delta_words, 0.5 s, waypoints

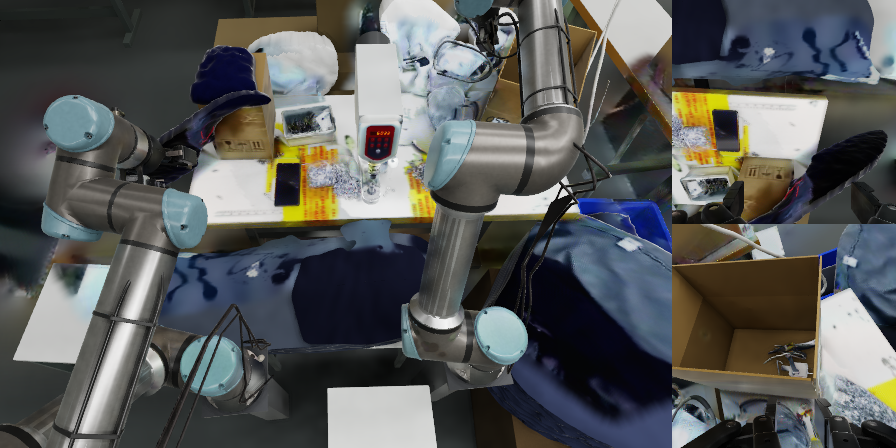R 396 706 917, 45 89 4, -32 20 -93, 35. L -364 673 517, -4 89 45, -100 0 -8, 88. Camera 1096, -2 87 49, 100 2 0

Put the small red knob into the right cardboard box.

R right 15 down 134 away 31 tipnear 2 L right 0
